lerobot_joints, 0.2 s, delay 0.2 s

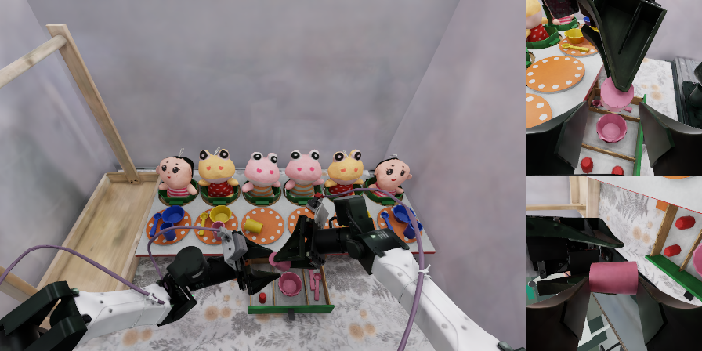R joints 15 72 57 -34 -49 35, 235 -95 217, 22 84 -50, 12 -53 -84, 50. L joints -47 87 34 59 28 -7, 229 -64 205, 26 -96 8, -97 -25 7, 60. Camera -68 -24 810, 70 -3 -71, -1 -100 3
{"right_j1.pos": 14.9, "right_j2.pos": 71.9, "right_j3.pos": 57.3, "right_j4.pos": -34.1, "right_j5.pos": -49.2, "right_j6.pos": 34.6, "right_grip.pos": 56, "left_j1.pos": -47.1, "left_j2.pos": 87.2, "left_j3.pos": 33.5, "left_j4.pos": 59.2, "left_j5.pos": 28.1, "left_j6.pos": -7.5, "left_grip.pos": 68}

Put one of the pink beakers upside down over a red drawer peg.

{"right_j1.pos": 14.9, "right_j2.pos": 71.9, "right_j3.pos": 57.3, "right_j4.pos": -34.1, "right_j5.pos": -49.2, "right_j6.pos": 34.6, "right_grip.pos": 8, "left_j1.pos": -47.9, "left_j2.pos": 86.9, "left_j3.pos": 35.4, "left_j4.pos": 60.0, "left_j5.pos": 27.1, "left_j6.pos": -6.8, "left_grip.pos": 68}
